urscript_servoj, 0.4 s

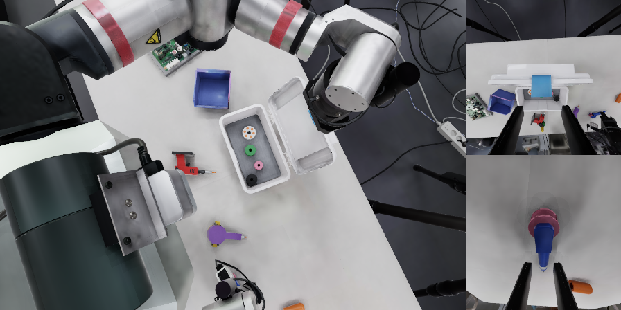R joints -25 -65 80 -114 -11 69 -108, 92 -319 33, 5 -26 -97, 97 22 -1, 31. L joints -91 36 -59 -71 74 90 41, 442 77 292, 1 0 -100, -7 -100 0, 58. Camera 182 -23 918, 6 14 -99, 91 -40 0
servoj([-0.4335, -1.1277, 1.3925, -1.9930, -0.1927, 1.1987, -1.8782]) # right
rq_move(164) # right
servoj([-1.5831, 0.6314, -1.0321, -1.2413, 1.2968, 1.5670, 0.7222]) # left
rq_move(86) # left

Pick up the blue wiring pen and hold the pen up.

servoj([-0.4345, -1.1034, 1.3965, -1.9322, -0.1874, 1.1615, -1.8855]) # right
rq_move(179) # right
rq_move(84) # left
